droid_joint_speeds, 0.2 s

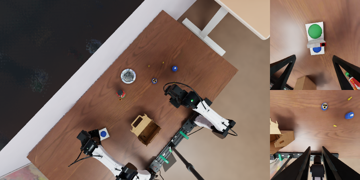R joints 3 77 82 -85 -2 1, 241 -235 245, 18 2 -98, 3 -100 -2, 30. L joints 5 126 117 -76 -3 -52, 443 309 133, 7 7 -99, 85 -53 3, 91. Camera 358 -5 1345, 10 -9 -99, -75 -66 -1

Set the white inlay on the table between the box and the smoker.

[-0.73, 0.40, -0.03, 0.21, 0.06, 0.57, 0.69, -0.01, 0.13, 0.19, -0.10, -0.06, -0.13, 0.04]
